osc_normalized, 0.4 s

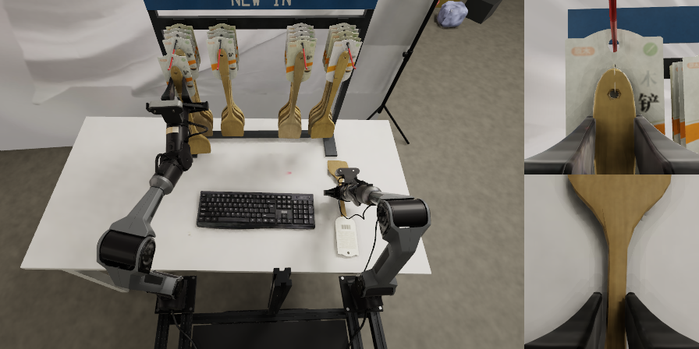R 364 -292 23, 46 -3 -89, -2 -100 2, 15. L 472 253 471, 94 4 35, 4 -100 -1, 27. Camera -146 24 1016, 51 0 -86, 0 -100 0

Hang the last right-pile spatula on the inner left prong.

[0.004, -0.004, 0.026, 0.000, 0.000, 0.000, 1.00, 0.281, 0.006, -0.009, 0.002, -0.029, -0.026, 1.00]
